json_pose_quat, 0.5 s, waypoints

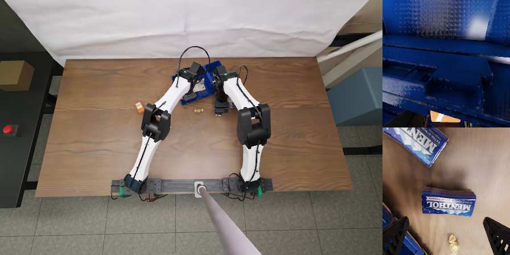R 415 -151 58, 1 0 -100, -100 0 -1, 93. L 492 29 43, 25 10 -96, -89 -37 -27, 38. Camera 24 -4 913, 29 1 -96, -1 -100 -1
{"right": {"position": [0.415, -0.151, 0.058], "rotation": [0.004, -0.705, 0.709, -0.002], "gripper": 0.093}, "left": {"position": [0.492, 0.029, 0.043], "rotation": [0.113, -0.825, 0.549, -0.076], "gripper": 0.038}}

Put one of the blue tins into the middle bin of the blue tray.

{"right": {"position": [0.411, -0.159, 0.022], "rotation": [-0.005, -0.679, 0.734, 0.004], "gripper": 0.094}, "left": {"position": [0.502, 0.024, 0.078], "rotation": [0.111, -0.825, 0.548, -0.077], "gripper": 0.050}}
